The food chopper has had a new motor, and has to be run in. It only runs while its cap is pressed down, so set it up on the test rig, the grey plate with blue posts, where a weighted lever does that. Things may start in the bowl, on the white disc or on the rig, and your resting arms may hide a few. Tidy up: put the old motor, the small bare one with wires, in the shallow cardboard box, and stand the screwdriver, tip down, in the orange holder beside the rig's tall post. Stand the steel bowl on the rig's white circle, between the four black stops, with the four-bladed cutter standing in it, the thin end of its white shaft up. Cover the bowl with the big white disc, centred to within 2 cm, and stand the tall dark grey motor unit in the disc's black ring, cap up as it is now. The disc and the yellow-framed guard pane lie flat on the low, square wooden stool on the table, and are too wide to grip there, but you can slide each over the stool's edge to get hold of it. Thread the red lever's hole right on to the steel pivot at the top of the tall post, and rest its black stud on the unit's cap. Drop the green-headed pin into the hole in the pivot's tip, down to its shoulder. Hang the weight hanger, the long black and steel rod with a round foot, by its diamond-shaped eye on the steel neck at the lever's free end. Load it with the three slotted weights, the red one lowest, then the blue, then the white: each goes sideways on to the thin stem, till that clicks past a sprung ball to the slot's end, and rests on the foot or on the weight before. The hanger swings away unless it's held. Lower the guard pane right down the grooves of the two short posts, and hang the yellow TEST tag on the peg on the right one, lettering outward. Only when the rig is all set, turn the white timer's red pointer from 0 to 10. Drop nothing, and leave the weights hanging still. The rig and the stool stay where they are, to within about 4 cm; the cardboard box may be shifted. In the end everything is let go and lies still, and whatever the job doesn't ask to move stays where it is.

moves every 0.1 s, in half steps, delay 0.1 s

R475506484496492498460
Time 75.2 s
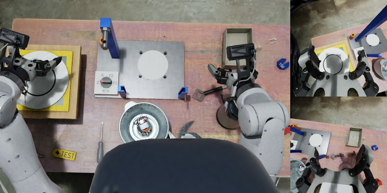C580 R564709313487561579599502514121e573702191 L420703321523559578596501471121e430697204

R449512468492484495460
R436516459489480493470
R457510472492488497489
R457510472492488497500
R447512464492484495500
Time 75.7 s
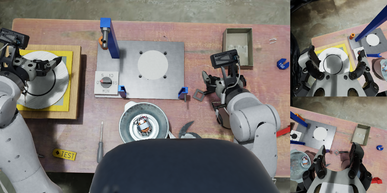C580 R554712306481567572597500525079e574701189 L420703321523559578596501471121e430697204

R436514459489480493500
R458510474494486497500
R458508474494486497500e518498500
R447512464492484495500e518498504
R436512459489480493500
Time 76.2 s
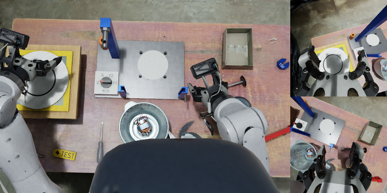C580 R541715298475573564592498538079e575701188 L420703321523559578596501471121e430697204

R458508474494486497500
R458506476494486497500
R447512466492484495500
R437512463492482495500e508500517
R454506474494486497500e514500519
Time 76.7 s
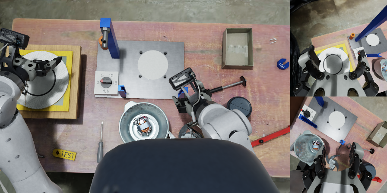C580 R528719289471579554586498551079e575701190 L420703321523559578596501471121e430697204

R458510474494486497500
R449516466490484495500
R438520459488482495500
R456510476494488497500
R462520475494494497500e505500516
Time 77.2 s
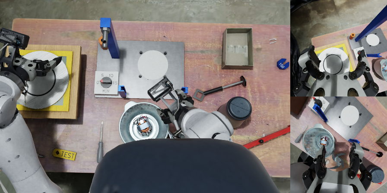C580 R516722281468584543579499562078e574702193 L420703321523559578596501471121e430697204

R455534470492494497500e503500512
R451542464490492495500
R466528475492496497500
R470534478494502501500
R472550476492508499500
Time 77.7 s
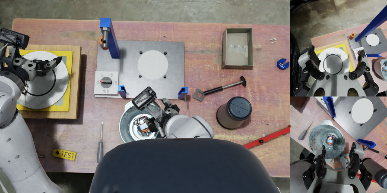C580 R507729275468588537576501564078e573702195 L420703321523559578596501471121e430697204

R467562467490506499500e489500487
R474542476494504501500e493500493
R484536481494504499500
R485536483494506499500
R483534483494504499500
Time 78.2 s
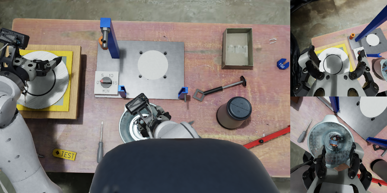C580 R502740270471590533580503560078e570702192 L420703321523559578596501471121e430697204

R485526485496504500500
R487520489
R489518489498502500500
R491516491
R491514493496502500500
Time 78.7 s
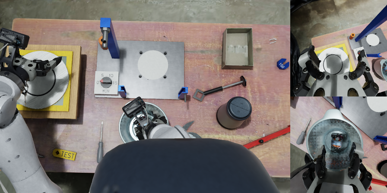C580 R499746267473591532582504557078e568702190 L420703321523559578596501471121e430697204

R493514493
R493512493498502500500
R493510493
R494506495
R496502498
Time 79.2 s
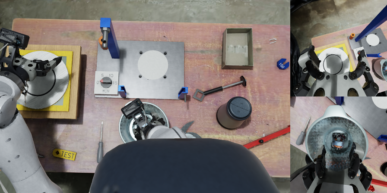C580 R498749266473591531583505556078e567702189 L420703321523559578596501471121e430697204

R498502498
hold
R498522498498502498500
R498538496496504498500
R497540494496504498500
R500532496
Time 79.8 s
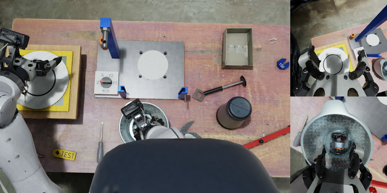C580 R497753266474592531583505555078e567702189 L420703321523559578596501471121e430697204

R500526496496502500500
R500522496
R498518498498502500500
R498516498
R500514498498502500500
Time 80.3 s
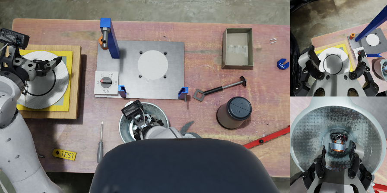C580 R497759266475592529584506554078e566702189 L420703321523559578596501471121e430697204

R500514498
R498514498498504500500
R498510498498502500460
R500504498498500500460
R500502500500500500460
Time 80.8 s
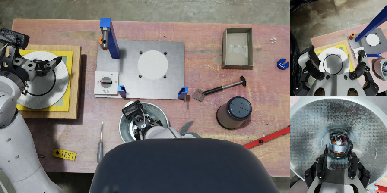C580 R497761265476593529585506553059e565702189 L420703321523559578596501471121e430697204

R500500500500500500460
R500500500500500500460
R500500500500500500460
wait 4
R502462504502496502490
R507424507506492501490
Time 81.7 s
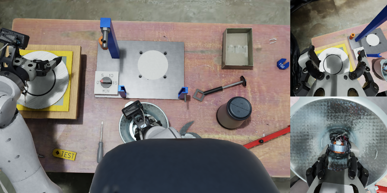C580 R498761265476593528585506553054e566702189 L420703321523559578596501471121e430697204

R514396525512490505490
R523392532514486505490
R534390541516486503490
R538390547516486503490
R551400556514498505490
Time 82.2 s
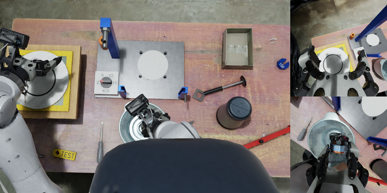C580 R503737270470590532577503563054e572702193 L420703321523559578596501471121e430697204

R566412565514512505490
R568444562512522501490
R569470560512526497490
R548486540506522499490
R548490540506526501490
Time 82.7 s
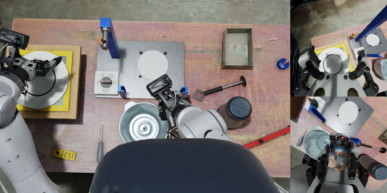C580 R518723283474586543586500552054e585699204 L420703321523559578596501471121e430697204

R554494542506534503490e521492508
R539496531504524502490e523490512
R541496533504522500490
R550496542504530502490
R541496535504524500490
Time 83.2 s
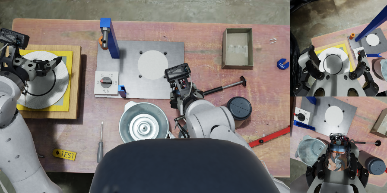C580 R529722292484584551596500529054e587698206 L420703321523559578596501471121e430697204

R537494533504524502490
R548494542504532504490e508496519
R539494535504524502490e514492521
R541492535504522500490
R552494542504530502490
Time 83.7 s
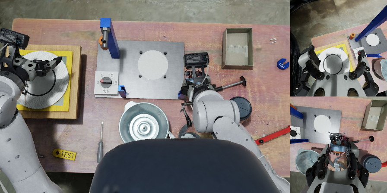C580 R540722300496583555600501506054e588698208 L420703321523559578596501471121e430697204

R539494535504524502490
R537496535502524502490
R548498542502530504490
R541496537504524502490e466508507
R539500535502524502490e456512508
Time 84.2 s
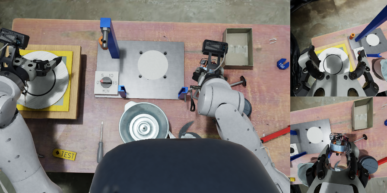C580 R552722309509582556598502482054e585698212 L420703321523559578596501471121e430697204

R543510538499530506490
R539508535498524504490
R541508537498524502490e452504522
R548514542494528504490e436504530
R535516537495524506490
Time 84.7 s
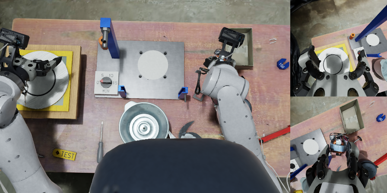C580 R563725317520584551592503461054e576699216 L420703321523559578596501471121e430697204

R537514539497524506490
R548518542494528504490
R546514540494524504490e445488543
R542514541494524504490e436484546
R536522543495528508490
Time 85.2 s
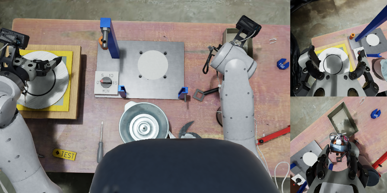C580 R575730326527587541581502441054e566697226 L420703321523559578596501471121e430697204

R535518539495524506490
R544514540494524504490e471466559
R544514540494526504490e465460561
R529514538497522506490
R516506527498512504490
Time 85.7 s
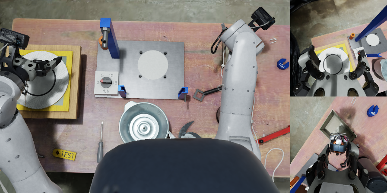C580 R586736335531591529565502424054e559690239 L420703321523559578596501471121e430697204

R511510517498508502490
R513516513500508500490e476480520
R513518509e473482518
R497516510500504504490
R499512508
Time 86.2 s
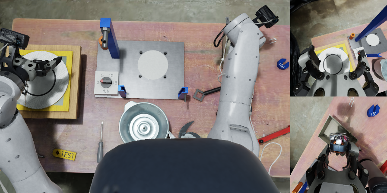C580 R590741338532591525560501420054e556685245 L420703321523559578596501471121e430697204

R505508510500504502490
R507508507
R509506507500504500490e491486515
R509506507e489484515
R499502508
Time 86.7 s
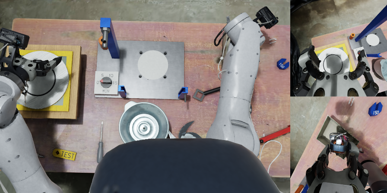C580 R591745339532592523557501418054e555683247 L420703321523559578596501471121e430697204

R499498506
R501494506
R500494504
R500494504
R500496504
R500496504
R500494504
R500496504
R500496504
R500496504
R500494504
R500494504
R500496504
R500496504
R500496504
R500496502
R500496502
R500496502
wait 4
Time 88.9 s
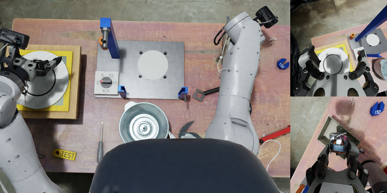C580 R591745340531592524557501418054e555682248 L420703321523559578596501471121e430697204

hold
R500524500
R500544500
R498542496
R502532498
R504528500
R502530496
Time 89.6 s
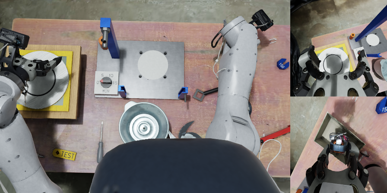C580 R590752340532592524558502418054e555681249 L420703321523559578596501471121e430697204

R502526498
R504520500
R504510500
R504510498
R504512500
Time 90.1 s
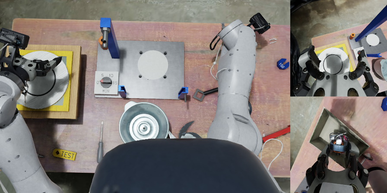C580 R590757340532592524558501418054e556680250 L420703321523559578596501471121e430697204

R502516498e497490508
R502516498e497490508
R494512499
R496506498
hold
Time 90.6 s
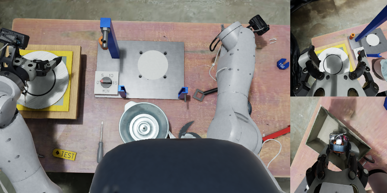C580 R591760340532592524557501418054e556679251 L420703321523559578596501471121e430697204

hold
hold
R500500500500502500514
R500500500500502500513
R498502500500500500511
R498506496
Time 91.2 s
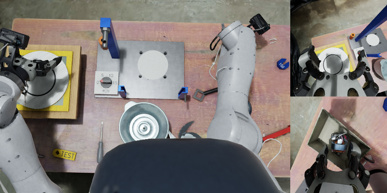C580 R591759341532591524557502418064e556679251 L420703321523559578596501471121e430697204

R496508494
R496508494
R497508494
R497508494
R497508494
R497508494
R497506494
R498506496
R498504496
hold
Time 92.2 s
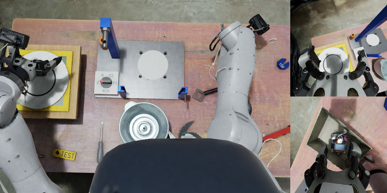C580 R591760340532592524557502418065e556679251 L420703321523559578596501471121e430697204

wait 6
R500460500
R500420500
R499398510504498498469
R493402509506496497469
R469418515512482495481
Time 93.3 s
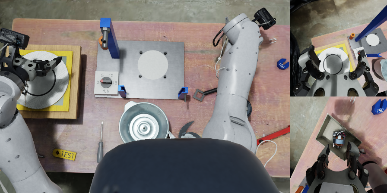C580 R590745340531592524558501418047e552681248 L420703321523559578596501471121e430697204

R447436519518468494500
R433452514518464494500
R435458512520466494500
R432464504518466494500e498536450
R433468496514464495500e512538449
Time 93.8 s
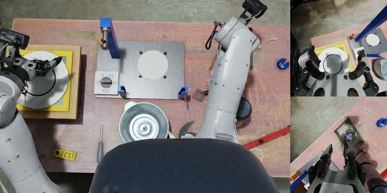C580 R576729344526585546578509439036e545687239 L420703321523559578596501471121e430697204

R440478483511462491500
R440484475509462493500
R462496479504478498500
R464500475502480500500e525522468
R447498466504470498500e532526457
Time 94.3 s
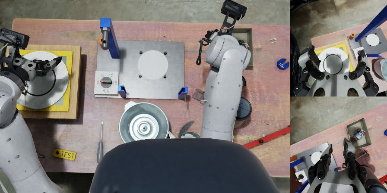C580 R562725340513580558593511464036e546694228 L420703321523559578596501471121e430697204

R465502471501476494500
R463504467502476498500
R451500462504468498500
R461502467502476498500
R459502467500476498500e524512472
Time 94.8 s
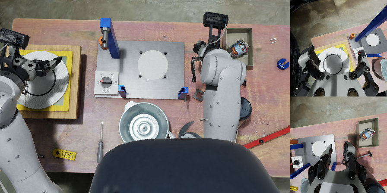C580 R550725332500579562599509489036e550699218 L420703321523559578596501471121e430697204

R449502462502468498500e530512469
R463504469502476496500
R465506465500476498500
R450504458500466500500
R465504467500476500500
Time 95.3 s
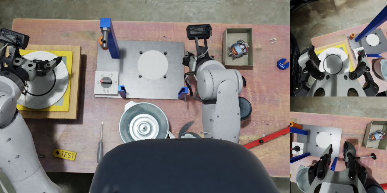C580 R538725323485578560599509514036e554701211 L420703321523559578596501471121e430697204

R469506465500476500500
R456508454498468500500
R469510465498478498500
R469508463498476500500
R460510451496466502500
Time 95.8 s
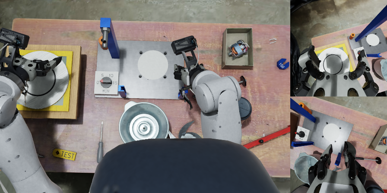C580 R528726314471579554593509536036e557702206 L420703321523559578596501471121e430697204

R473510464496476500500
R477512462496478500500e536502493
R463512447494468504500e545502492
R481514462496476500500
R481514462494478501500
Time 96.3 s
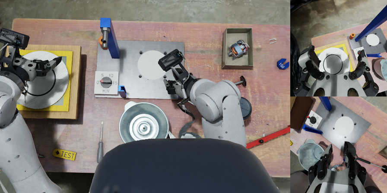C580 R519729303456579542580514558036e564702203 L420703321523559578596501471121e430697204

R467516447492468503500
R479514462494478503500e547496504
R483514465494480501500e557494509
R484518459494474499500
R483516461494476501500
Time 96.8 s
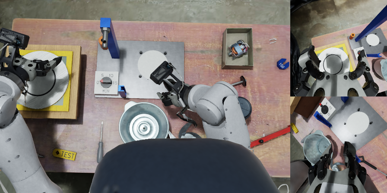C580 R512731292446580527565520573036e572702204 L420703321523559578596501471121e430697204

R490510479496488500500e543492514
R492508483498490500500e554488519
R496512482498486498500
R494510482498488500500
R495508486498490500500e536488517
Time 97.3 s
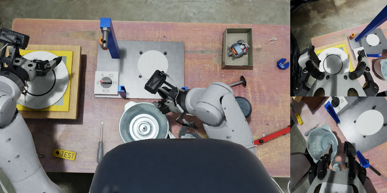C580 R509733285442580517555523580036e580700206 L420703321523559578596501471121e430697204

R495508486498492500500e544484522
R501510490498492498500
R499506490498492498500
R497506490498494500500e528488518
R495506490498494500500e534484519
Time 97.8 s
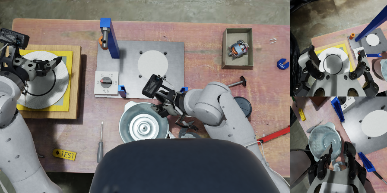C580 R506734282440579511549526584036e585698209 L420703321523559578596501471121e430697204

R506508497
R504502502
hold
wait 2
R502526502
R502544502
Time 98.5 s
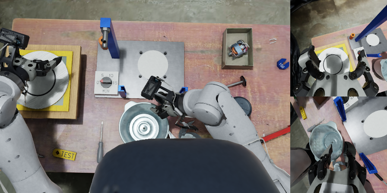C580 R506735281440579509547526585036e589697212 L420703321523559578596501471121e430697204

R504548496
R500530496e512494503
R500524498e513494507
R504524502
R504524500
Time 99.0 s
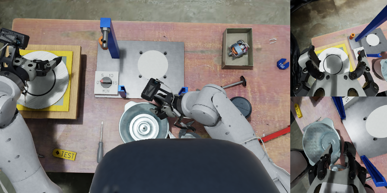C580 R506743281440579509547526584036e590696212 L420703321523559578596501471121e430697204

R502516500
R502516498
R500516498
R500516498
R498516498
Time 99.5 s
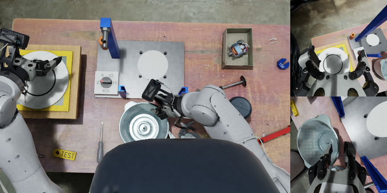C580 R507747281440580509547526584036e590696211 L420703321523559578596501471121e430697204

R498514498
R498510496500498500464
R500504498500498500464
R500502498500500500478
R500502500500500500494
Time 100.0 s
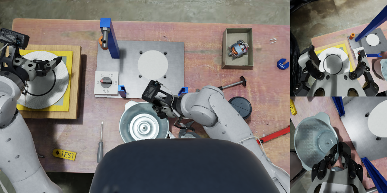C580 R506749281440580509547525585006e590696211 L420703321523559578596501471121e430697204

R500502500500500500494
R500502500500500500494
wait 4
R500462500
R500424500
R502394522504514504494
R511392535504528502494
R515400539502534502494
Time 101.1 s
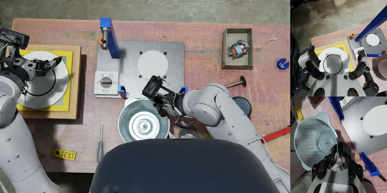C580 R508736283442580513553526581007e591696212 L420703321523559578596501471121e430697204

R512406541502536504494e516486527
R514422547504538502494e521482532
R520438548504536500494
R522456550502536500494
R521464554502536502494
